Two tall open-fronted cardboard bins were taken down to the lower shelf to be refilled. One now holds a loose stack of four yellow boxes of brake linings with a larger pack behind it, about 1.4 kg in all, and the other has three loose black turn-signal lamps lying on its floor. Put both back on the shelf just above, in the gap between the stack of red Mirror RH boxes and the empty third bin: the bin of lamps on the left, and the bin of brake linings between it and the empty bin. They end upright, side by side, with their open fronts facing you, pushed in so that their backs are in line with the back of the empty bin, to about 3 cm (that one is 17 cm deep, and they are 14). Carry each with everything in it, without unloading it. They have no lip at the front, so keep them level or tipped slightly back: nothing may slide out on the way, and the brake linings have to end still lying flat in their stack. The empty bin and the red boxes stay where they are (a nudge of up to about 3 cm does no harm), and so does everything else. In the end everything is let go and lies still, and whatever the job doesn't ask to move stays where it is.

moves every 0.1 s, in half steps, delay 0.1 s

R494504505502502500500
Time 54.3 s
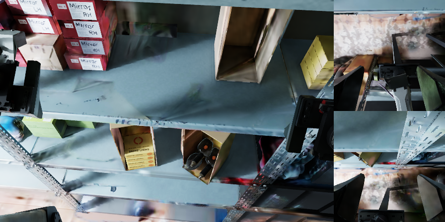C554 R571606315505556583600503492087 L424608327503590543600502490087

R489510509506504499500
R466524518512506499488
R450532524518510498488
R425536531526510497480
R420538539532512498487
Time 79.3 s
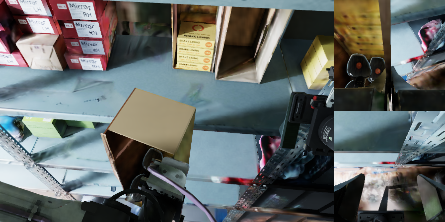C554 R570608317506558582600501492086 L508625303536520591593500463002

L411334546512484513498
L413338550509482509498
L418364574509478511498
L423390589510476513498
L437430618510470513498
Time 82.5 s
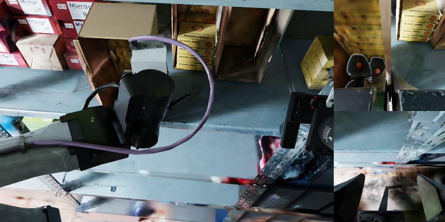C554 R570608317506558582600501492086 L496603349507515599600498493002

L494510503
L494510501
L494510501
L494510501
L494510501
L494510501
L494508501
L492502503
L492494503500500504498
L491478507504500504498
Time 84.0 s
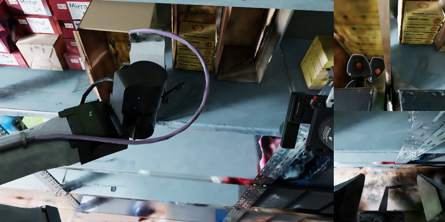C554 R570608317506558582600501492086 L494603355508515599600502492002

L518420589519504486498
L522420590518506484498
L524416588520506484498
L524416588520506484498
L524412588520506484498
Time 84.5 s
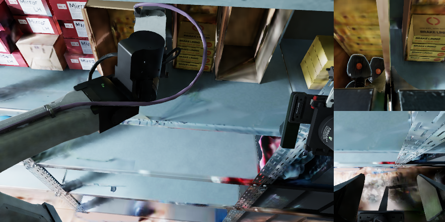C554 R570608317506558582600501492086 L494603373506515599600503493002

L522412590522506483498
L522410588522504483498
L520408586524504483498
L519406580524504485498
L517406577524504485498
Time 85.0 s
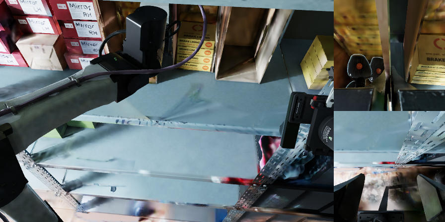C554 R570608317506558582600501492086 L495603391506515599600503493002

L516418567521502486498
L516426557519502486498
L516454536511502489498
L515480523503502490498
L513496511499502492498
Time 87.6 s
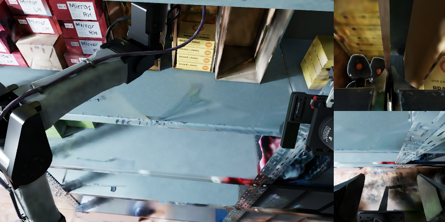C554 R570608317506558582600501492086 L497603403506514599600501494002

L513510507496502496498
L513510505
L513510505
L513510505
L513510505
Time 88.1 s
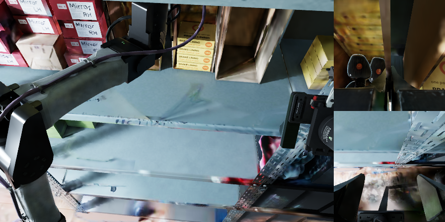C554 R570608317506558582600501492086 L497603403506514599600500494001

L508510503496502498521
L502510500496500498521
L503510488496500498516
L501508474
L496512442498498498500
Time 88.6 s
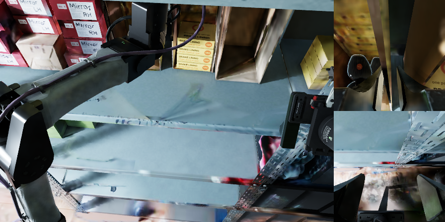C554 R570608317506558582600501492086 L496604403506515599600500494021

L488508415
L487484381505496491507
L485456365511492487507
L479452351512490485517
L475462348510488485513
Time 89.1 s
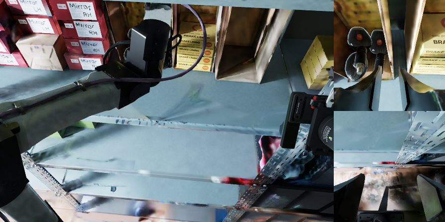C554 R570608317506558582600501492086 L495612385507521597599506491030

L477474364509490487517
L481482383507494487509
L480488430503492492506
L480494464501490494500
L480496486499490494500
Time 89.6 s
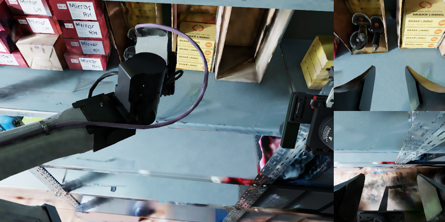C554 R570608317506558582600501492086 L495608362510516598599502489049

L485498488500492496500
L487498487500492496500
L487498487500494496500
L487498487500494496500
L488500487500494496500
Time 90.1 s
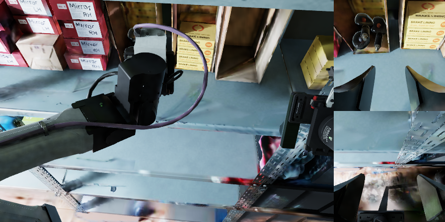C554 R570608317506558582600501492086 L494608362508515598600502491049

L488500487500494496500
L488498487500494496500
L488498487500494496500
L488498487500494496500
L488498487500494496500
L490498487500496496500
L490498487500496496500
L490498487
L491496489
L491496489
L491494489
L491494489
L491494489
L491494489
L491494489
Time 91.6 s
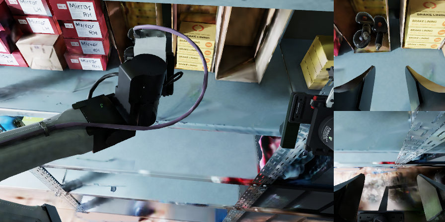C554 R570608317506558582600501492086 L494608362507516598600502492049

L493494491
L495498494
L498502498
L500504498
L500504500
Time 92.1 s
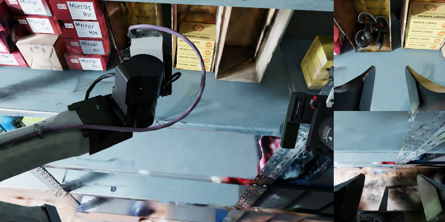C554 R570608317506558582600501492086 L493607361507515599600500493049

L500504500
hold
hold
hold
hold
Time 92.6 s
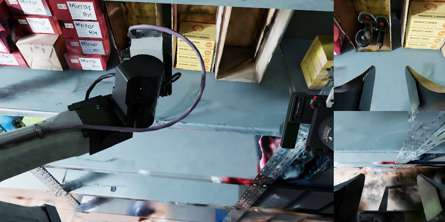C554 R570608317506558582600501492086 L493607361506515599600500493049

hold
hold
hold
hold
hold
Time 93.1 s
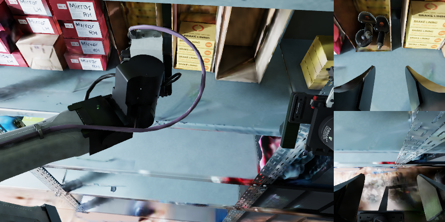C554 R570608317506558582600501492086 L493607361506515599600500493049

done
